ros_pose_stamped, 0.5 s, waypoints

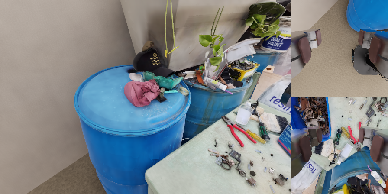R 475 -594 262, 1 0 -100, 15 99 0, 101. L 267 511 272, 29 -2 -96, 0 -100 2, 102. Base. Camera 56 -1 578, 83 0 -56, 0 -100 0
right_pose: {position: {x: 0.4753, y: -0.5941, z: 0.2621}, orientation: {x: 0.073, y: 0.997, z: -0.002, w: 0.005}}
right_gripper: {position: 0.1010}
left_pose: {position: {x: 0.2666, y: 0.5108, z: 0.2716}, orientation: {x: 0.989, y: 0.002, z: 0.149, w: 0.008}}
left_gripper: {position: 0.1020}
base: {forward: 0.0000, left: 0.0000, turn_left: 0.000}

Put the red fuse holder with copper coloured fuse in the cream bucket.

right_pose: {position: {x: 0.4740, y: -0.5891, z: 0.2629}, orientation: {x: 0.073, y: 0.997, z: 0.000, w: 0.005}}
left_pose: {position: {x: 0.2668, y: 0.5106, z: 0.2716}, orientation: {x: 0.989, y: 0.003, z: 0.150, w: 0.008}}
